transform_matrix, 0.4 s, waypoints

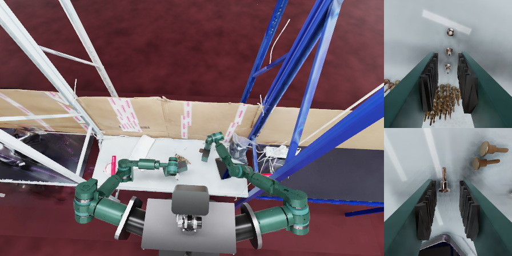R 457 -95 19, 0 -1 -100, 97 -23 0, 23. L 298 111 69, 0 -1 -100, -34 94 -1, 19. Camera -93 -2 1517, 46 1 -89, 5 -100 1
right matrix: 0.233 0.972 0.002 0.457 0.972 -0.233 -0.007 -0.095 -0.006 0.004 -1.000 0.019; gripper: 0.023
left matrix: -0.941 -0.338 0.002 0.298 -0.338 0.941 -0.008 0.111 0.000 -0.008 -1.000 0.069; gripper: 0.019

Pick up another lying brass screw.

right matrix: 0.234 0.972 0.003 0.457 0.972 -0.234 -0.007 -0.096 -0.006 0.004 -1.000 0.020; gripper: 0.020
left matrix: -0.939 -0.343 -0.001 0.297 -0.343 0.939 -0.005 0.113 0.003 -0.005 -1.000 0.066
